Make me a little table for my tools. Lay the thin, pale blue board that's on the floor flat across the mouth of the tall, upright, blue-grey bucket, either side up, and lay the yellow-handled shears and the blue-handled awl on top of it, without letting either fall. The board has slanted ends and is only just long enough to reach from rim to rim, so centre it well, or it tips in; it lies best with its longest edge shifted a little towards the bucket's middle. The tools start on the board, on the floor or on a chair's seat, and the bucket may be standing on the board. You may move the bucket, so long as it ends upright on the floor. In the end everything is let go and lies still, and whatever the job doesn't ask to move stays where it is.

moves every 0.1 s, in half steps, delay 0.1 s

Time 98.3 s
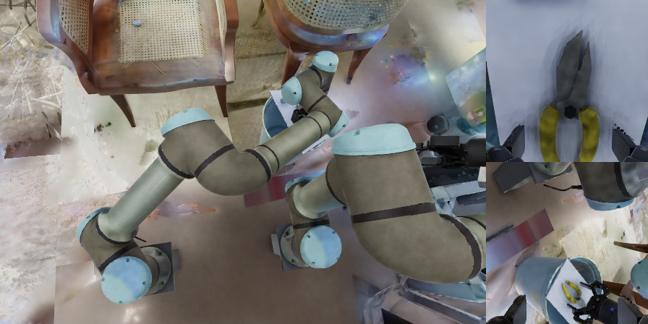C573 R635671308440577521427437526088 L583744362509597477592501540085

L500442500
L502420501
L502398501
L502386501
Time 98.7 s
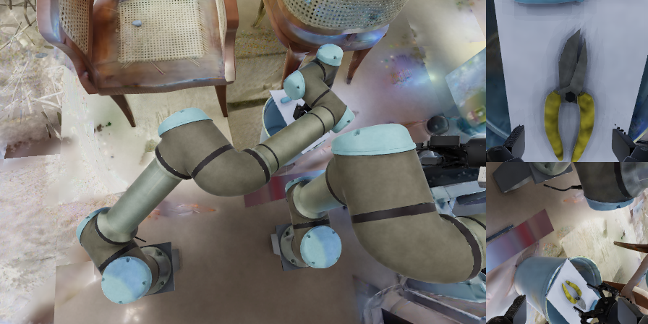C573 R635671308440577521427437526088 L583734362509597477592501540085

L491384493
L477392484
L460398470
L449398464
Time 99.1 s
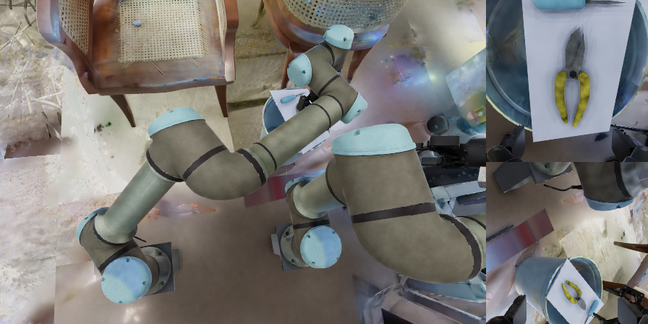C573 R635671308440577521427437526088 L580714360509597477592501540085

L438398456
L432398454
L455434469
L482470488
